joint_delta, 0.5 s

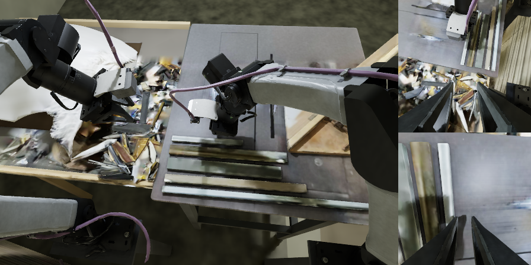R joints 45 122 88 -40 -9 -43, 305 37 37, 7 30 -95, 100 -2 7, 22. L joints 5 80 67 -73 35 82, 247 235 188, 11 -56 -82, -98 -20 0, 39. Camera -29 12 619, 47 11 -87, 12 -99 -6

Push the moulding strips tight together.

R477483464512534465499 L500500500500500500499
